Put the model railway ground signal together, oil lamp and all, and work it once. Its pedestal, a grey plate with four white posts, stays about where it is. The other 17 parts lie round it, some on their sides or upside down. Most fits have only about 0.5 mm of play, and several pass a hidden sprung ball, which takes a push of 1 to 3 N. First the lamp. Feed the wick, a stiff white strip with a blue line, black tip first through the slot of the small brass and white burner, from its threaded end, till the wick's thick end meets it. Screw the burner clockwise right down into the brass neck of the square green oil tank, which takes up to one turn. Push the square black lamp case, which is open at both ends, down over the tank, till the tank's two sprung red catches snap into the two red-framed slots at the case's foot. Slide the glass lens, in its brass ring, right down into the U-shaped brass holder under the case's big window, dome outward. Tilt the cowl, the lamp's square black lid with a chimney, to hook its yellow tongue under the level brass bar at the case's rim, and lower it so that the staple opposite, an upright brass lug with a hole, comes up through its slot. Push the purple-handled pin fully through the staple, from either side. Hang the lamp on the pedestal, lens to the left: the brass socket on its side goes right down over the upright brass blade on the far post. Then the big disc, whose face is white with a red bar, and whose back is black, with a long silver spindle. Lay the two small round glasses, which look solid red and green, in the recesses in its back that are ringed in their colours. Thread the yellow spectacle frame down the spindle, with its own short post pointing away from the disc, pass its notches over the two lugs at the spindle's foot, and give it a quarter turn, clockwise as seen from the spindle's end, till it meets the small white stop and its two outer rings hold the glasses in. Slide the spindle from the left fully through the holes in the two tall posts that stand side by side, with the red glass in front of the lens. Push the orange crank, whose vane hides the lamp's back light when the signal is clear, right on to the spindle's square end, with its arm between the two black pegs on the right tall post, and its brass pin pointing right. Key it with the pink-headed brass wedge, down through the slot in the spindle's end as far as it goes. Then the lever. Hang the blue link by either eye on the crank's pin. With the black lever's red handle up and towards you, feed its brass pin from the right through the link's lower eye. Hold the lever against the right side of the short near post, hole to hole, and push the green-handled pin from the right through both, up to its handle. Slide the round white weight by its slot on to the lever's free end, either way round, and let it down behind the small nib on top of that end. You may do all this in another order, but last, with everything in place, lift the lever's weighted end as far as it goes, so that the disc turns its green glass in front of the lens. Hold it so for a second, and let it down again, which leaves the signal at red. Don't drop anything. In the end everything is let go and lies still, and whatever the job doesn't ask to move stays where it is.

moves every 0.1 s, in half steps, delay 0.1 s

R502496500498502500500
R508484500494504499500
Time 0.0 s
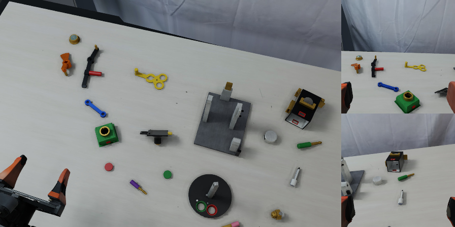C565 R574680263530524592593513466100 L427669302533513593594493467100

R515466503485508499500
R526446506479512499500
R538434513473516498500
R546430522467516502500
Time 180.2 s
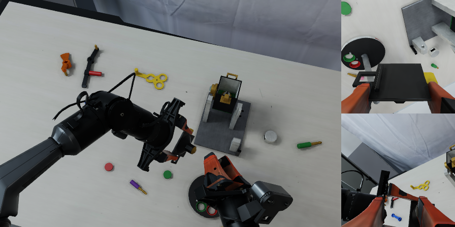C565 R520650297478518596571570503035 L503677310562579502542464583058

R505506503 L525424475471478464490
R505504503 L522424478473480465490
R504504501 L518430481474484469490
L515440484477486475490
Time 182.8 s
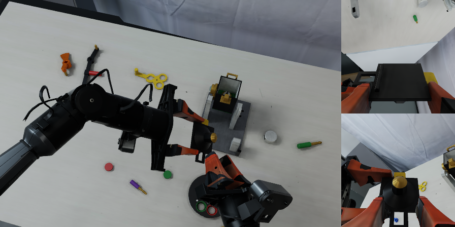C565 R521652300480519596573568501035 L511655304584553498513482598058

R488496534
R489496530
R488496528
R489496523
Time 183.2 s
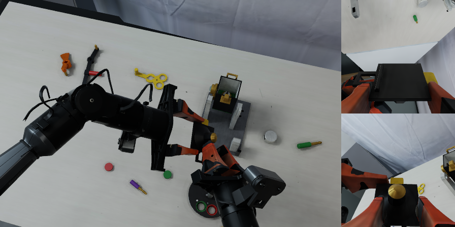C565 R520654305481520596574568500035 L511655304584553498513482598058

R492494516
R494492516
R494492516
R492494518
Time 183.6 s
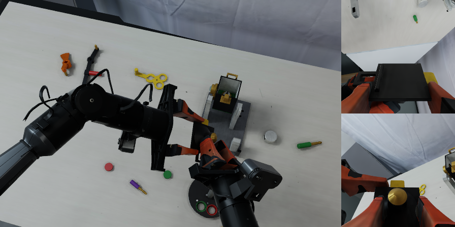C565 R519654308481520596573568500035 L511655304584553498513482598058

R493494514
R495492512
R496492509
R496492507
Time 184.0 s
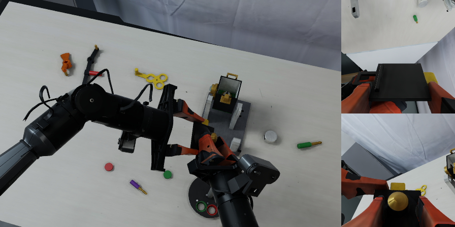C565 R519654309481520596573568500035 L511655304584553498513482598058

R495492505
R497492505
R497490505
R497490505
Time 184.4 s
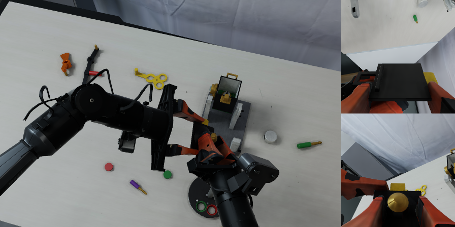C565 R519654310480520596573568501035 L511655304584553498513482598058

R499494502
hold
hold
R500498500500500500466
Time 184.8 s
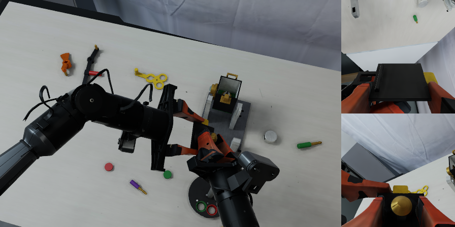C565 R518653310480520596573568501027 L511655304584553498513482598058

R500498500500500500466
R500498500502500500481
R500500500502500500482
R500500500500500500482
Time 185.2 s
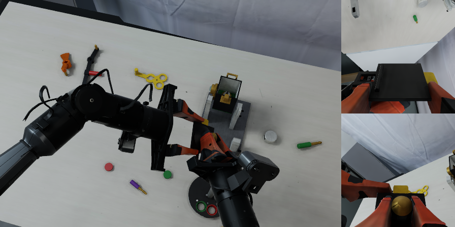C565 R518653310480520596573568501019 L511655304585553498513482598058

hold
hold
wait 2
R500498500 L500500500500500500514
R499498502 L500500500500500498512
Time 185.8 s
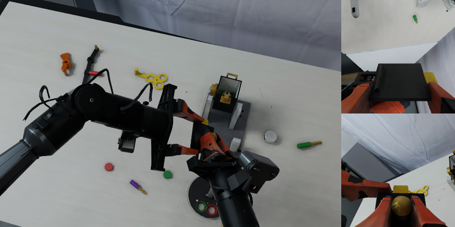C565 R518653310480520596573568501019 L511655304585553499513482598059

L500500500500500498509
hold
L490500500
L482496502
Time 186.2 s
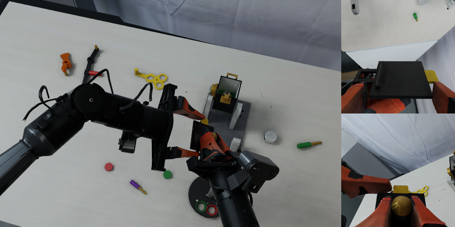C565 R518653310480520596573568501019 L511654304585552499512482598068

L475492500
L471490499
L467488498
L465486498
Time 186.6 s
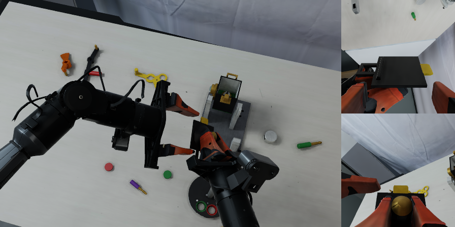C565 R518653310480520596573568501019 L506651304586551499512482598068

L461484501
L459484502
R476496512498492500490 L455478503503500503500
R451490526496482499490 L451472502505498503500
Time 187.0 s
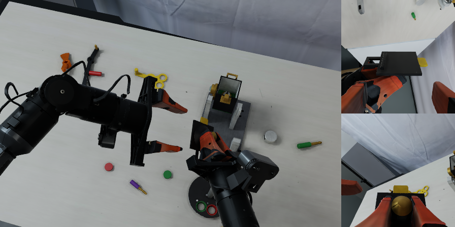C565 R516653311478521595573569502019 L500647305586551499512482598068

R433488539493474496490 L451468504506496501500
R426490545492470492490 L451468504506492501500
R436496540492474492490 L458472504506492501500
R441508545487474487490 L457482519509488496500
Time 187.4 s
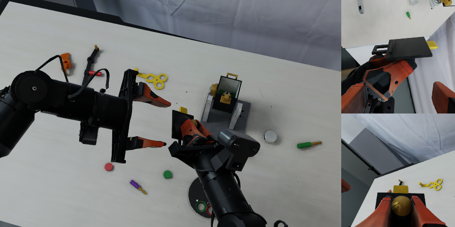C565 R505651317465525590574567510019 L493642305586550503508479597068

R445516552481474482490 L455490536513486493500
R464516538486482485490 L468500530509490494500
R480522536486486483490 L483522541504492493500
R491524539485490479490 L493544555502492493500
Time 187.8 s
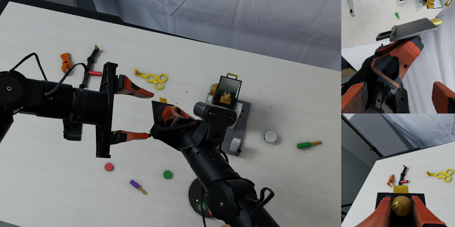C565 R498655324457536583577562513019 L488641309588547510503474597068

R494524543484492477490 L497554563501492494500
R508530543482498476490 L498568568499490494500
R521534546483500473490 L496576569497490495500
R527532543484502477490 L497572563497490497500
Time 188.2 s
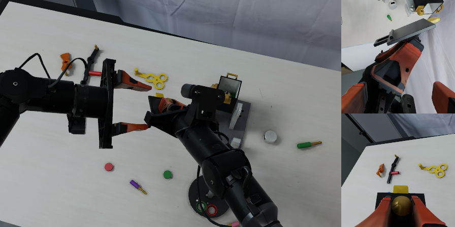C565 R498660331460550577585552511019 L487649317589543513498474597068

R537532542484506477490 L494574561497490497500
R545532543484508475490 L492578560498490499500
R547530540486510477490 L491576556498490499500
R555528540486512477490 L489578556496488499500
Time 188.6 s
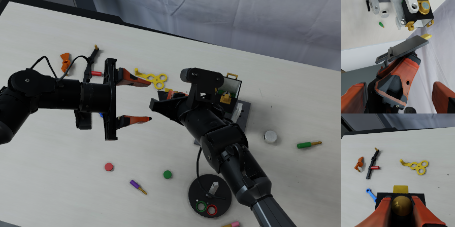C565 R504666338469562572591540504019 L487660326589542517494475597068

R561526539488516476490 L489582556496488501500
R562522536489516478490 L488578552496488501500
R568522535489520478490 L490578554499490502500
R574522535490522476490 L494580559500490502500
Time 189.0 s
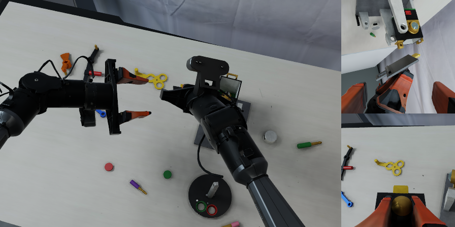C565 R513671345483571569596528495019 L486670333589541521488476596068

R570518533491520480490 L497574554500492502500
R575516529493522479490 L518550557504498501500
R575514527493522479490 L536526557508504500500
R572512526495522481490 L545510557510506500500
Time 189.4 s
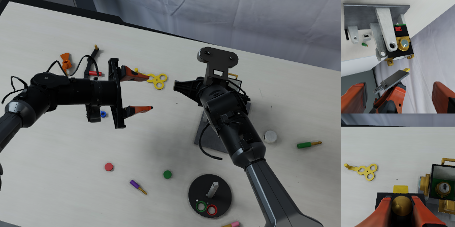C565 R525676350501576565598514482019 L488678344588540524487473595068

R554506518497518486490 L536508537506506501500
R545506514498514490490 L521512518
R538506513500512492490 L510514508
R538508511500512492490 L505514503
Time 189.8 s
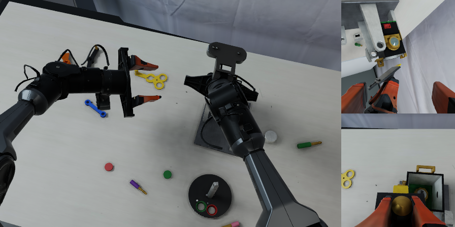C565 R532678353510577563597507476019 L491678347589539523488470595068

R536508512500512492490 L505514503
R531504509501510494490 L505514503
R527500508501510494490 L504514501
R525500508501508496490 L502512501
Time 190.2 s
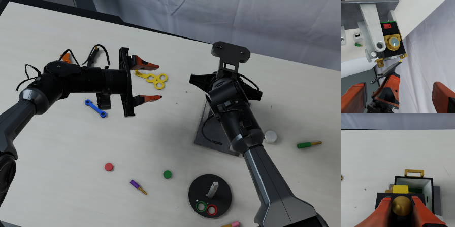C565 R535680354515577562596504472019 L492679347589540523489471595068

R524500506501508496490 L500508502
R526500506501508496490 L500504500
R522498505501508496490
R517496504501506498490
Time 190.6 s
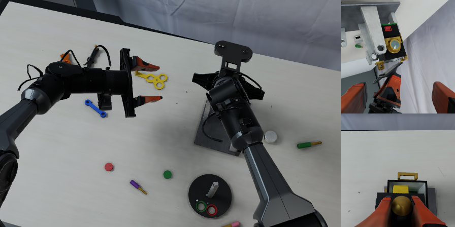C565 R537681355518577561595502470019 L492680348589540523489471595068

R513494501
R511494502
R511492502
R508492500
R508494500
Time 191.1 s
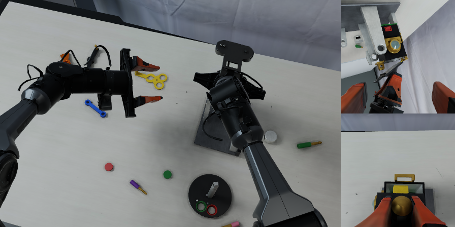C565 R538681356519577561595501469019 L492680348589540523489471595068

R506496501
R504496499
hold
hold
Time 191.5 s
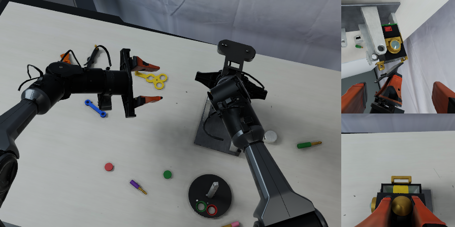C565 R539681356520576561595501468019 L492680348589540523489471595068

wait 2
R499500494500498498490
R498502492499496494490
R497504497
R497504503
R496506507
